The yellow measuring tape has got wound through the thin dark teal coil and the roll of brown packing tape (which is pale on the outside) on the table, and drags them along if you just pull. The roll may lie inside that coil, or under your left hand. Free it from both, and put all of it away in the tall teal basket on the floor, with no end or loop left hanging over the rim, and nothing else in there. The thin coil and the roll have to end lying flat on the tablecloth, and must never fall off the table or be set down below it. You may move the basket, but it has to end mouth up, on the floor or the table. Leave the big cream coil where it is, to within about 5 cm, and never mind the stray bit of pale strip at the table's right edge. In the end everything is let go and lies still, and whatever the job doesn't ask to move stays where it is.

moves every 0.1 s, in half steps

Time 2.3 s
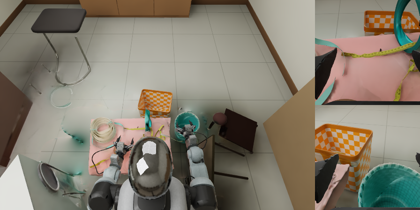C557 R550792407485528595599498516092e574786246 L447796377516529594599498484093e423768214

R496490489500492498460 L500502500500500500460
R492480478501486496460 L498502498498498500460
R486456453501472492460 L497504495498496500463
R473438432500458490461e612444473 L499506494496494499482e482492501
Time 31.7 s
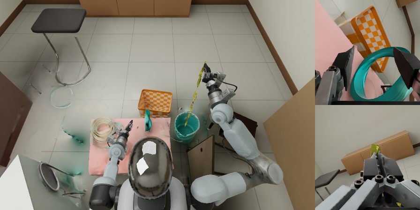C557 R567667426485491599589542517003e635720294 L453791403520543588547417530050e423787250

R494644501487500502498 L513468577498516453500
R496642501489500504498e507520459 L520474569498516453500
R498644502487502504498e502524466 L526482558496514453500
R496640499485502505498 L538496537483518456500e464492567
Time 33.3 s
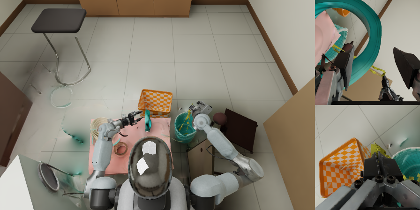C557 R567768427499564577578549460003e626742299 L477787415573533559499413550050e413784282

R500628502461512511498
R501618504468514509498 Le486494498
R503610505473516505498 Le484494497
R497606504479518504498
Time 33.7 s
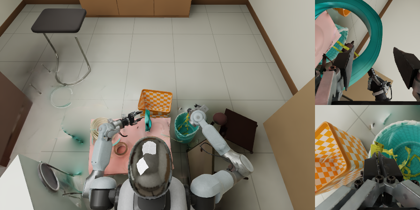C557 R567794427502581559569542441003e617751307 L477788415574533559500413550050e411783282

R497604504481520505498
R496606501481520505498
R498606502481522505498
R498606502483522503498
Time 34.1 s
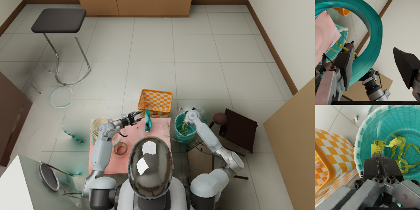C557 R567814428507587549558536427003e608757312 L477788415574533559499413550050e411783282

R498608502483520503498
R496608501481520505498
R500606502481522505498
R499602504483522503498
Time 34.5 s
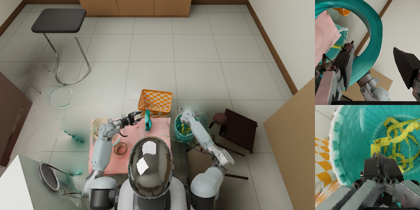C557 R566835429510592537545529416003e597762317 L477788415574533559499413550050e411783282

R498604502483522503498
R498604502481520503498
R500604502481520505498
R500592500483520503498
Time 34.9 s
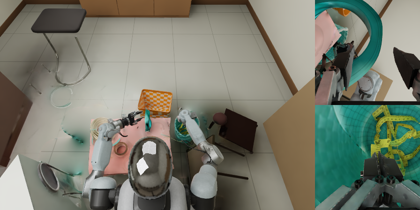C557 R565854430511596525532520408003e584764324 L477788415574533559499413550050e411783282

R503584496486518501498 Le490496498
R500558498489512502498 Le490496498
R503538496491508503498
R504516501496506501498
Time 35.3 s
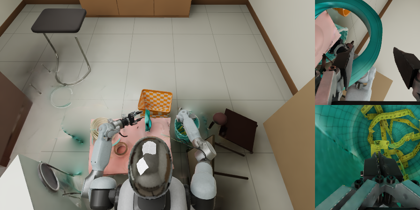C557 R566865430512598517525514404003e575764330 L477788415574533559499413550050e410783282

R500506500
hold
R496500501
R496500501
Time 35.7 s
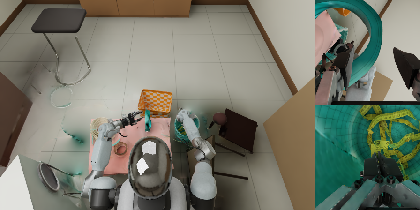C557 R566865430512598517524514404003e575763330 L477788415574533559499413550050e410783282

R496500501
hold
hold
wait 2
R500500500500500500528 L509504508
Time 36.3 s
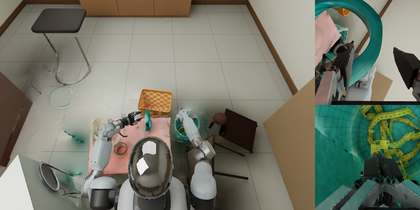C557 R565865430512598517524514404004e574763330 L477788415574533559499413550050e410783283

R500500500500500500528 L518510515
R500500500500500500523 L528514523
R500500500500500500509 L532516526
L536516529
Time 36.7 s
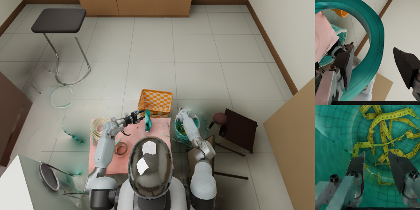C557 R565865430512598517524514404029e575763330 L483790420574533559499413550050e413783287

L534516528
R498484498502494498500 L527512521
R497468495502488498500 L518510515e498496514
R497430491503474494500 L509506508e486494508
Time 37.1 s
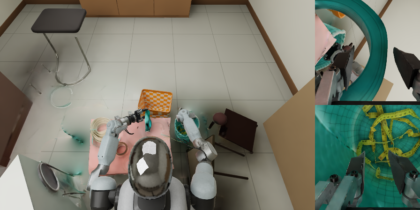C557 R565860429511598518530514406029e579763328 L487792424574533559499413550050e415783290

R496400489505464493500 L502504502
R501378504509458494500
R507374516507456493500
R520372526508456491500
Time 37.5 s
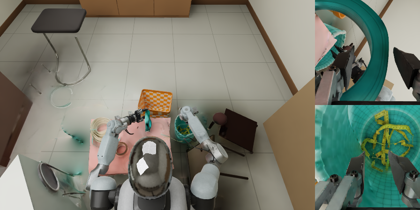C557 R565841429510597523553515416029e591760325 L487792424574533559499413550050e414783291

R524370535510456492500
R529380534508458491500 Le486494500
R529388532507462493500 Le486494500
R522408524507470495500e543440510
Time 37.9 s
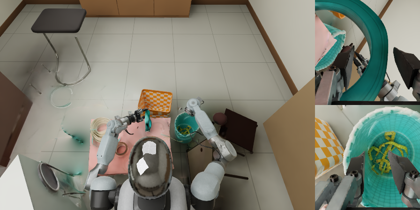C557 R569817436506595531576516437029e600751326 L487792424574533559499413550050e413782291

R521424520505476495500e541440509
R518452511503482492500
R511470508503490496500
R506490501
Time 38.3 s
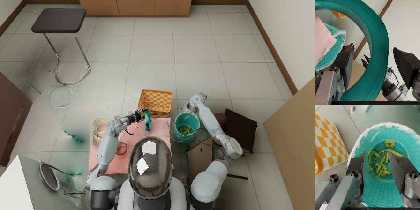C557 R571806439504594534584515447029e606743327 L487792424574533559499413550050e413782291

R504496501e509482504
Re508484501
R507500497
R505502497
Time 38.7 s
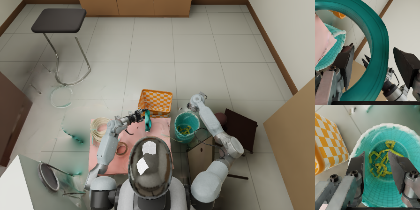C557 R571805439504594535584516448029e607741328 L487792424574533559499413550050e413782291

R505502497
R504502499
hold
hold
hold
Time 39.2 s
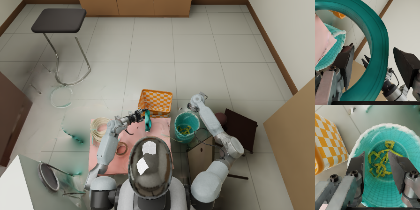C557 R572805439504594534584515448029e607741328 L487792424574533559499413550050e413782291

L500500500500500500460
L500500500500500500460
L500500500500500500460
L502500500500500500477
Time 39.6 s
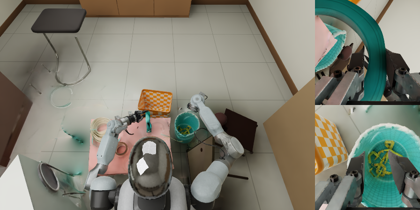C557 R572805439504594534584515448029e607741328 L487793424574534559499413550023e413782291

L500498500502500500478
L500498500502500500479
L502498498500500500479
L502500498
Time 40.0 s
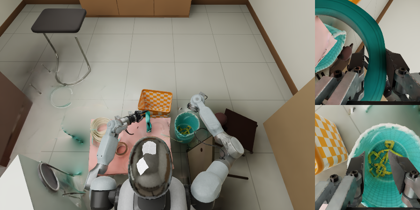C557 R572805439504594534584515448029e607741327 L487793424573534559500413550023e413782291

hold
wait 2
L507492497503502507490
L511482494506506513490
L527468485512514526490
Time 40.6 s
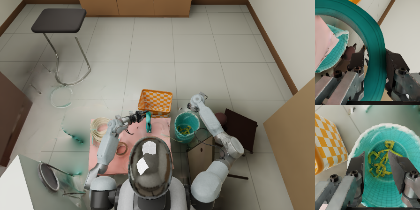C557 R572805439504594534584515448029e607741327 L489792422573538558508412548023e412781292

L536458480517520540490
L546470472520524546490
L544490469520526546490
L545508465520526548490e475470538
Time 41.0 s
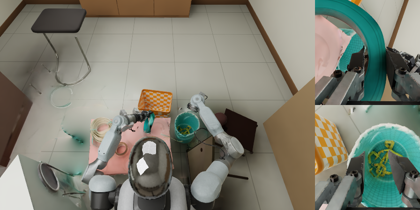C557 R572805439504594534584515448029e607741328 L497789417567553552542415532023e408777300

L542510467520524548490e476468542
L540512467520526548490
L540514467520526548490
L536522468520524548490
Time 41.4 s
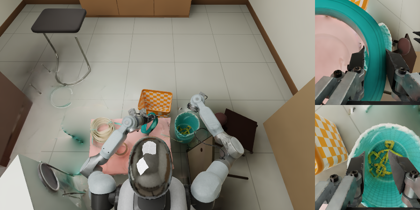C557 R572805439504594534584515448029e607741328 L503793411554568550574433511023e406772308

L539528464520526546490e498470544
L535542462520526546490e494468544
L527552464520524548490
L525560462518524550490
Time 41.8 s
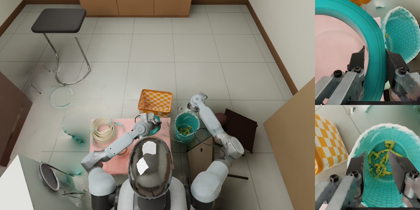C557 R572805439504594534584515448029e607741328 L508801405540576552590458492023e407768315

L525560464518526548490e516474546
L520558467518524546490e513466551
L511558473518522546490
L509560481514516535490
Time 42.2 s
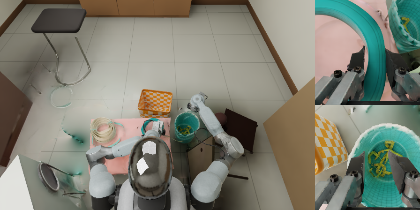C557 R572805439504594534584515448029e607741328 L513813397522579557595494471022e411763323

L504564487510512526490e515484527
L495556495505506515490e503476527
L495540503503502509490
L493526507
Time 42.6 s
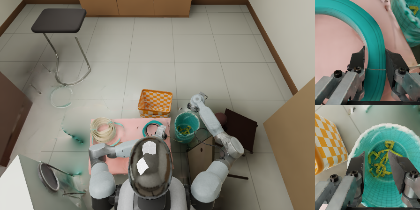C557 R572805439504594534584515448029e607741328 L514823396518579559594504466022e413761327

L493524505
L494518501e496486511
L494514499e496486511
L494512499
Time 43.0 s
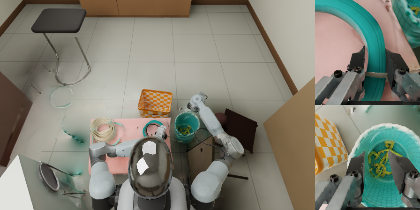C557 R572805439504594534584515448029e607741328 L514824396518579559594504467022e413760328

L492512499
L492512499
L492512499
L492512499
L492512499
L492512499
L492512499
L492512499
L492512499
L492512499
L492512499500500502529
L492512499500500502529
L492512499498500502525
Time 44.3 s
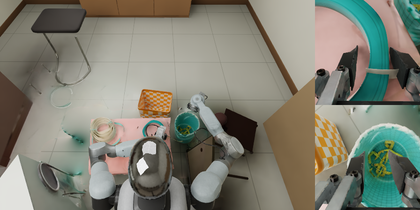C557 R572805439504594534584515448029e607741328 L513825396517579559594504466044e413760328

L498500502500498500510
hold
hold
hold
